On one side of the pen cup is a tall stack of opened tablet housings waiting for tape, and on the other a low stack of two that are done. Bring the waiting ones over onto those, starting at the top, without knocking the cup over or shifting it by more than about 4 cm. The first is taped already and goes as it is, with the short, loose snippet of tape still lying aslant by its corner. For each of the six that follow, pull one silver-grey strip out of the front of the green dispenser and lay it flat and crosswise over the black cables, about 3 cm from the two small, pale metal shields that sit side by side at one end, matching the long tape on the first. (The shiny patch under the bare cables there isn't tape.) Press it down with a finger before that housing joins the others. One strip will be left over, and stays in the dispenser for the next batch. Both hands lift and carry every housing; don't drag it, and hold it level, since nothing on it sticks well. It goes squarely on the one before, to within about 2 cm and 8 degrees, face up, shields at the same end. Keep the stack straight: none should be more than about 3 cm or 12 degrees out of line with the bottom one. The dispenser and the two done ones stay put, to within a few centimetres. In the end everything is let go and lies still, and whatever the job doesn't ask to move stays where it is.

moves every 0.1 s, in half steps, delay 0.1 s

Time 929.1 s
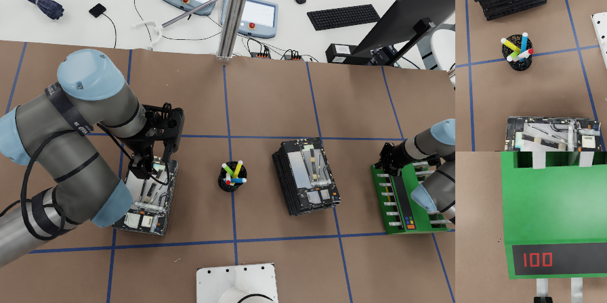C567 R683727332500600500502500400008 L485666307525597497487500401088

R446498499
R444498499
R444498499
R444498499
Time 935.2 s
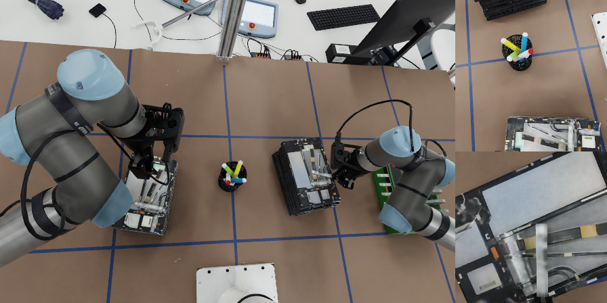C567 R629715315500600500516500599009 L485666307525597497487500401088

R482498490500450500491
R484498490500458500491
R488498492500466500491
R490498494500476500491
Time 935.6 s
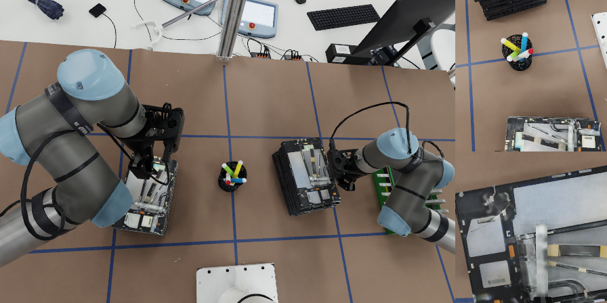C567 R627715314500600500494500600009 L485666307525597497487500401088

R494500496500484500491
R496500498500492500491
hold
hold
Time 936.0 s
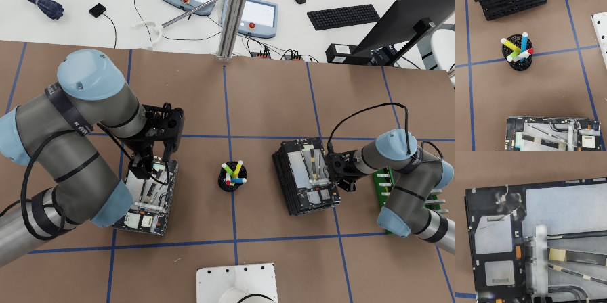C567 R626714313500600500486500599009 L485666307525597497487500401088

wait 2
R500504500
R500510500
R500514500
R500516500
R502514500500500500516
